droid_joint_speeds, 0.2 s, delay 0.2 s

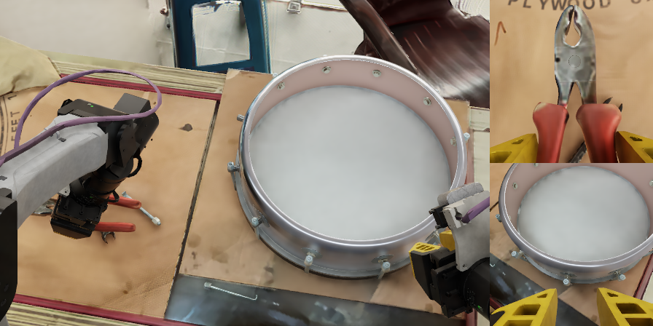R joints 25 49 50 -42 -3 -3, 242 -185 226, 65 38 -66, 50 -87 0, 28. L joints -13 107 73 -66 -30 -105, 308 321 71, -2 53 -85, 100 -1 -3, 52. Camera -34 -10 888, 48 8 -87, 12 -99 -3

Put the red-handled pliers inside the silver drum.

[0.00, 0.00, 0.00, 0.00, 0.00, 0.00, 0.71, -0.43, -0.13, 0.33, 0.07, 0.01, 0.72, 0.57]
